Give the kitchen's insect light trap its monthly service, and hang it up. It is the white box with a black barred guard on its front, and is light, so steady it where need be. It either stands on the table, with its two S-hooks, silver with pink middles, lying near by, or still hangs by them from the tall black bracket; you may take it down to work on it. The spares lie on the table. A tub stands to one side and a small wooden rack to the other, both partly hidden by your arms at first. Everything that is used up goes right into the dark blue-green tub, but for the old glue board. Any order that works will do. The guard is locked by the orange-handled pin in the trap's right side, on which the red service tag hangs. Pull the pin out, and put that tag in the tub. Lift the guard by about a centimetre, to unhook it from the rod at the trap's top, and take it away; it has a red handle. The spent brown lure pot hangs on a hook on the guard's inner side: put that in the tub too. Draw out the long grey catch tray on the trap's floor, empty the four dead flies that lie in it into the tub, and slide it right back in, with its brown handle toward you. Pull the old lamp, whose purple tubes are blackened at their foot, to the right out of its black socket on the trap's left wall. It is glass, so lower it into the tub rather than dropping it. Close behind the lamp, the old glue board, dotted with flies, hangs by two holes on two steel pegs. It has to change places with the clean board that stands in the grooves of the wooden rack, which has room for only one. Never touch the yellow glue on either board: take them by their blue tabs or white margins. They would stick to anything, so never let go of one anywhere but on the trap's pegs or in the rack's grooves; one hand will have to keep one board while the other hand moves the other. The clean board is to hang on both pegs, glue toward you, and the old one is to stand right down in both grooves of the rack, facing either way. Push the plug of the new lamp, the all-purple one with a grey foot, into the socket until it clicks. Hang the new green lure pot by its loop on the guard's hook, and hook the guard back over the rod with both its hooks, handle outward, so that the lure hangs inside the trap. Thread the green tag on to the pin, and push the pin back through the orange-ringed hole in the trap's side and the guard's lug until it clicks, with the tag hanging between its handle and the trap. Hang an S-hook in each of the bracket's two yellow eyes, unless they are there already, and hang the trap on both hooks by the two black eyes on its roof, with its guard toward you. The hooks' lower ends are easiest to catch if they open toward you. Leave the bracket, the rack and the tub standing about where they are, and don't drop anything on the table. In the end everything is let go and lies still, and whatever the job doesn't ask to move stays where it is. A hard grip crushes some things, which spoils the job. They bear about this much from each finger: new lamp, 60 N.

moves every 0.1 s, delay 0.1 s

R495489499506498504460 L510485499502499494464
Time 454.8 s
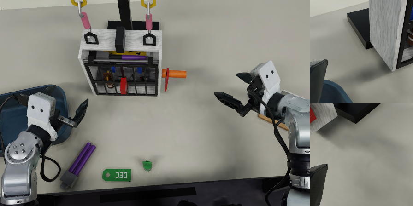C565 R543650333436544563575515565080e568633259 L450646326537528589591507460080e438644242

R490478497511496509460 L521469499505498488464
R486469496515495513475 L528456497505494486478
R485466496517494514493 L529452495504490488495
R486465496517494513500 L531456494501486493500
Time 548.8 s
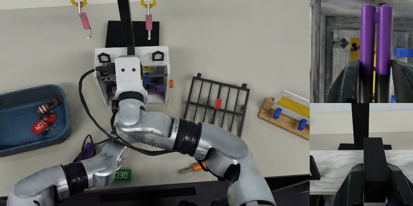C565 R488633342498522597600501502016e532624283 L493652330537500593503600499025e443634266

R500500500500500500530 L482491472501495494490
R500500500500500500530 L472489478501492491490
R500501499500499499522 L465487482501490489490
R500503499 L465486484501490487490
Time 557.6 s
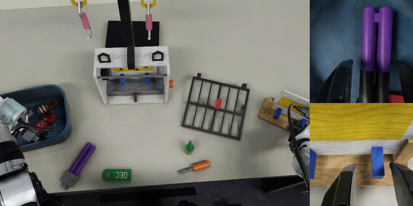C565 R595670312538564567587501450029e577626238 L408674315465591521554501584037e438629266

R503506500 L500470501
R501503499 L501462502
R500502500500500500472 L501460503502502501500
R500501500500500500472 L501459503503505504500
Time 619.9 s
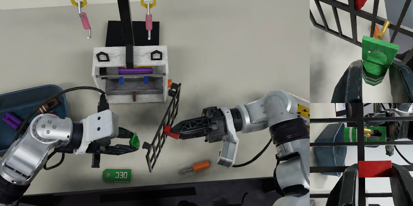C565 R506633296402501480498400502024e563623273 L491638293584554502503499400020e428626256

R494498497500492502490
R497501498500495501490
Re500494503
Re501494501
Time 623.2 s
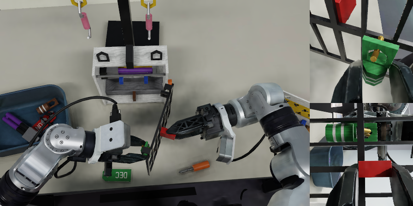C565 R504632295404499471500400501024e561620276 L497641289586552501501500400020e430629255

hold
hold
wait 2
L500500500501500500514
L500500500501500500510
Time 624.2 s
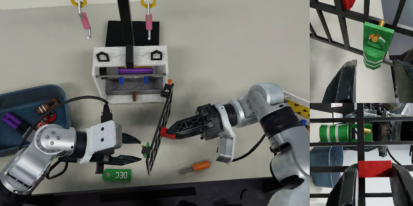C565 R504632295404499471500400501024e561620276 L491639290584554503503501400029e427627252

L475488509502484496500
R496497502498508500490 L478491510503479496500
R493491506498516499490 L479490511504479497500
R492482508499521501490 L478490512504479497500
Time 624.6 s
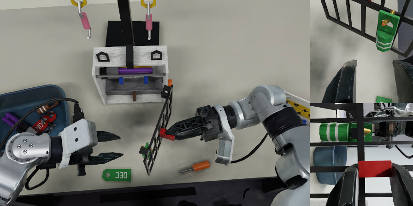C565 R504634295403502476497400502024e563618275 L482637292584551520522501403029e424626243

R489479510500522502490 L477491512504478497500
R488485508499522502490 L477492512503478497500
R489492507498523501490 L478492511503478497500
R491498506498523500490 L477493511503478497500
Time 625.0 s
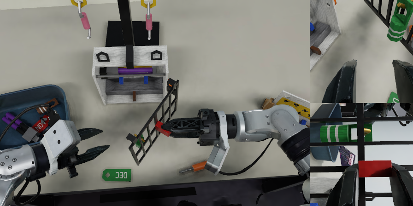C565 R502630297400503501497400502024e572618265 L473635296577547543548503412029e424627236

R492501507499524500490 L477494510502478497500
R492508507499524500490 L477494510502479498500
R492514508500524499490 L477495509502479498500
R490521509501523499490 L477497509501478497500
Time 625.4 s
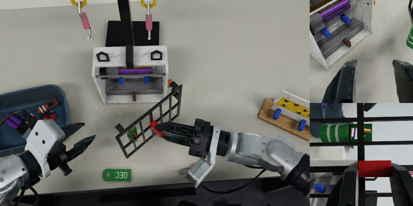C565 R499631298404503528498400504024e576620257 L465633299563543564570504429029e425630231

R487525510501523500490 L477497508501478497500
R484530512500523500490 L477498508501479497500
R484532513500523499490 L477499507501479498500
R482531515500522499490 L477500508500479498500
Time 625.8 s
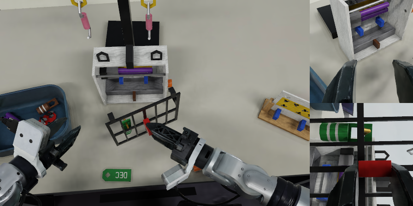C565 R494639303416501554500400502024e571631253 L456632303545539581587502450029e428634229

R480531516500521499490 L477499507500479498500e502503500
R481529517499519499490 L479499507500480497500e501502500
R482527515499516499490 L483500505500483497500
R484523512499513499490 L487499505500487498500
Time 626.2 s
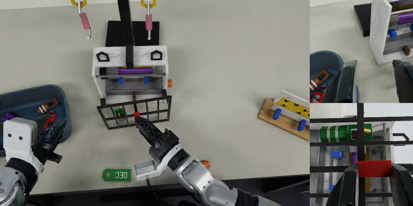C565 R488647311433500574501400501024e558644252 L448631306523537590597501475029e429636230

R488514505500507499490 L493501502499493499500
R491507504 L498503500
R492504505 L500504499
R490502505500498500490 L501504499
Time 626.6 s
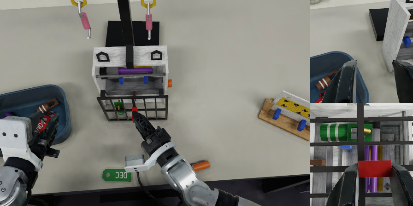C565 R487652316442500581500400500024e551647253 L445630307515535592599500484029e430637231

R490503503 L501504498
R490502502499499501490 L502504498
R490502501 L501503499
R490501501 L501502499
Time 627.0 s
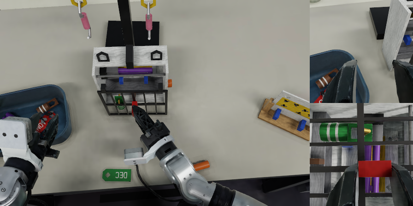C565 R487653320443500582499400500024e549647255 L445631306515536592599500484029e430637231

R490501502 L501501500
R490501499
R490500496
R490500494 Le498497496
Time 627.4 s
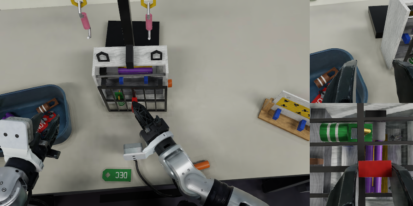C565 R487653322444501583499400500024e548647257 L445631306515537592599499484029e430637230

R490499494 Le498497496
R490499493
R490499493
R491499493
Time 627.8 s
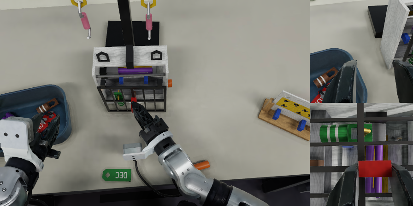C565 R486653322443501582500400501024e548647257 L445632306516537592599499484029e429636230

R494499496
R497499498
hold
hold
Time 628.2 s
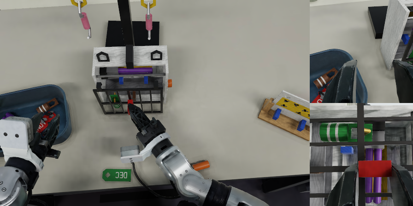C565 R484653321441500581500400501024e547647257 L445631306515536592599499484029e429636230

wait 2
R500499510500500501490
R501497519500499502490
R502499518
R508502510
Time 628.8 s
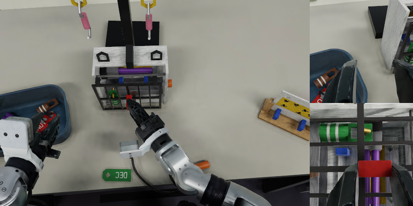C565 R483652324440499580502400500024e547646259 L445631306515537592599499484029e429636230

R513502506
R510500503
R509502503
R507503505
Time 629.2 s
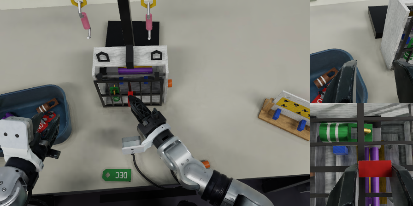C565 R484651325440498580504400501024e547645260 L445631306515537592599499484029e429636230

R507503509
R507504511
R506502512
R504505508499502499490
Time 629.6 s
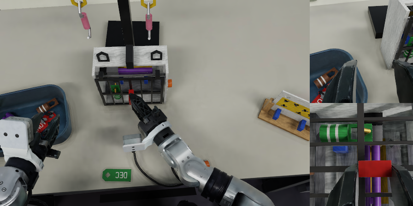C565 R485652327440499580503400501024e547645261 L445631306515537592599499484029e429636230

R504507504497502499490
R504508502496501499490
R501508502498501500490
R500509502500501500490
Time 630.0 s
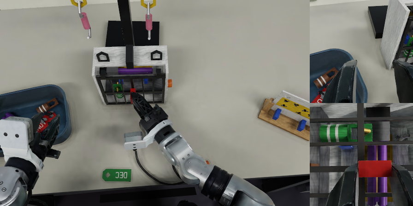C565 R485654328440501580502400503024e547645262 L445631306515537592599499484029e429636230

R501509503502501499490
R501506502
R502503502
R502501501
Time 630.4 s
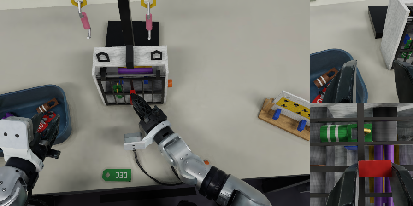C565 R485656329441500581502400502024e545645262 L445631306515537592599499484029e429636230

hold
R502501501
R501501501
R502501501
R501500501
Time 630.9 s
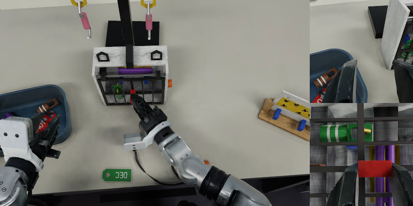C565 R485656329441500581502400502024e545645262 L445631306515537592599499484029e429636230

hold
hold
R501500501500500500522 L504506496498506503518
R501500501500500500522 L509512492495512506518
R501500501500500500517 L510514490494516509510
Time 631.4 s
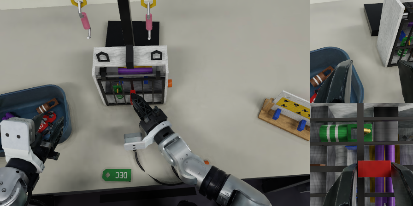C565 R485656329441500581502400502034e546645262 L447633305520539590598500479041e429635229

L512514491494517510500
R510501488499500500495 L510513492495515509500
R518501476498500500494 L508512493495513508500
R519499470 L506510494496511507500
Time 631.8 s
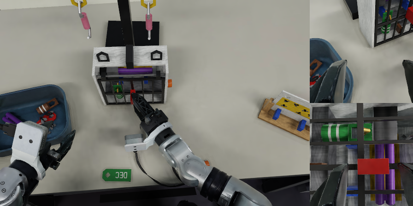C565 R487656327441501581503400503041e547645260 L451638302533549581591507459047e426631227

R519499476493498499500 L507512493495513508500
R519502480486497499500 L509514492495515508500
R520504483480497499500 L510516491494517509500
R518505484478497499500 L510516491494517509500e492481504
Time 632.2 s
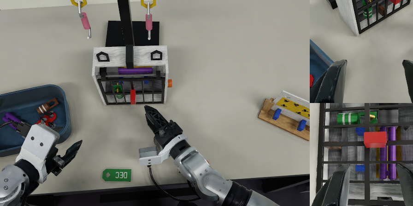C565 R495657319440510579500401513039e557644254 L455643299542558570581511443047e424626227

R518505484478496499500 L510516491494517510500e493481507
R519505484478496499500 L511516490494517509500
R520506484478497499500 L511516491494517509500
R519506484478497499500 L510516491494517510500
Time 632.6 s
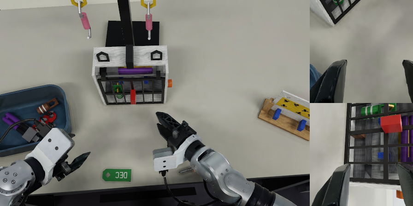C565 R501659314437532571497408538039e565639251 L460648295549568555565513425047e422620229

R520507483478497499500 L510516490493517510500
R520507484478497498500 L510517489493517509500
R521506484478497498500 L510518489492517509500
R521506484478497499500 L510519489492517510500
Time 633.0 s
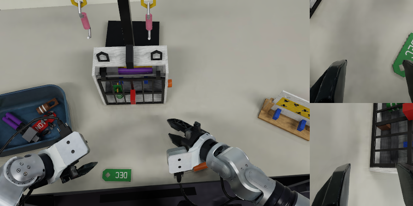C565 R508661309436550558492420560039e571633250 L465653292551577537545512412047e421616235

R521506483478497499500 L509520488492517510500
R521507483478497499500 L508522486491517511500
R523507484478498498500 L508522486492517511500
R523506485478498498500 L508521487492517510500
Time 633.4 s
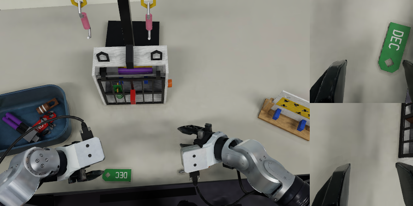C565 R515664304435564540487438578039e575627250 L469659289549585519523508403047e421616243

R523505485478498498500 L507520487492517510500
R523504486478498498500 L508519489492517511500
R524504486478498498500 L504513493495511508500
R524504486478498498500 L500507497498504505500
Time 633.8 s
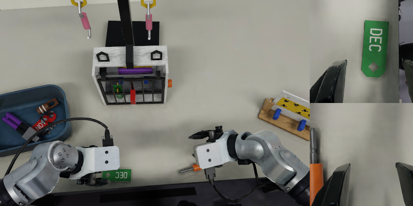C565 R522666298436574519482461590039e577623251 L474665284542591501502500400047e424619251

R523504487480498498500 L498502500
R521504488482499498500 L499500503
R518504489485500498500 L500499503
R513502493490501498500 L501498504
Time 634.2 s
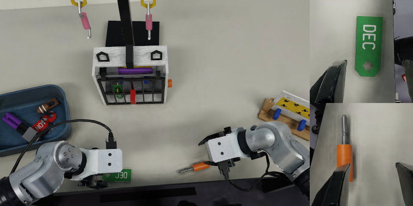C565 R528667294437578500478482596039e577621253 L473667283539592498500498400047e424619252

R512501495492501499500 L501498503
R512501495492500499500 L501498502
R513501495492500499500
R512500495492500499500
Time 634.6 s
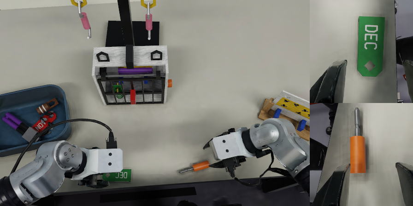C565 R531668292438578492476491597039e577621254 L473667284539592499500499400047e424620252

R511500495492501499500
R509500496493501499500
R507500498495501499500
R505500499
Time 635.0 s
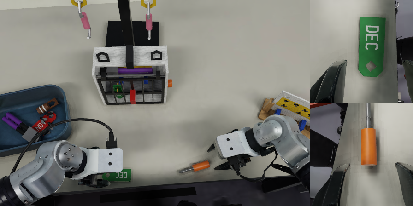C565 R533669291440578485475499597039e576620255 L473666284539592499500499400047e424620252

R503500500
hold
R502499500
hold
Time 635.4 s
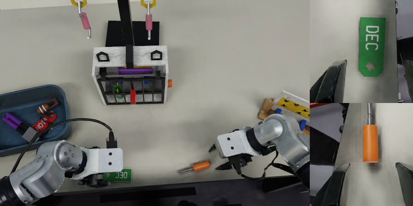C565 R534669291440579484475501597039e576620255 L473666284539592499500499400047e424620252

hold
hold
hold
hold
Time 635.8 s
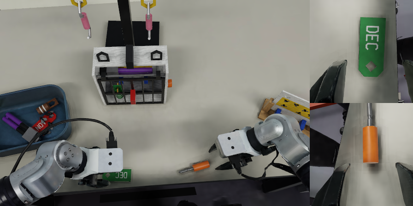C565 R534669291439578484476501597039e576621255 L473666284539592499500499400047e425620252

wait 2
R493513498 L505514500500501499500
R485525495 L510527499
R485524495 L507526498499501500500
R487520494 L504522498
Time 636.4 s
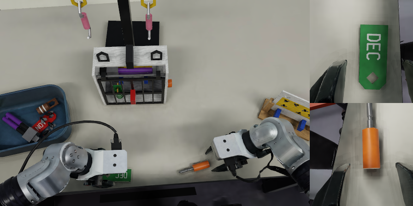C565 R531673290439578484476502597039e575622255 L476671284541591499499500400047e426623253

R487518495 L504520499
R489514496 L503515498
R493508497 L500508498
R496504498500499500462 L499504497500501501460
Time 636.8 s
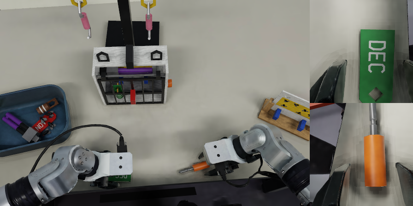C565 R528678289440578484476502597039e574625255 L478676284540592499499500400047e428626254

R496503498500499501462 L499503497500501501460
R496503499500500501477 L499502497499501501467
R496503499500500501485 L499502497499500501472
R498503498500500500485 L499502497499500501472
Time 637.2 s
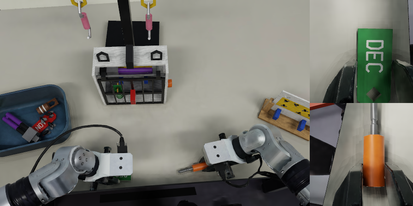C565 R528678289439578484476501597017e574626256 L478676284540592499498500400029e428626254

R498503499500500500485 L499502498499500500472
R498503499 L499502498
R498503498 L499502498
R498484498 L499482499
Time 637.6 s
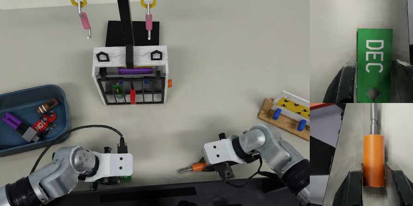C565 R528678289439578484476501597017e574625255 L478676284540592499497500400029e427626254

R497465499 L500462499
R493461501506500504490 L509454501506502494490
R488469506513500507490 L517460501511504488490
R486479507518500510490 L521467502514506485490
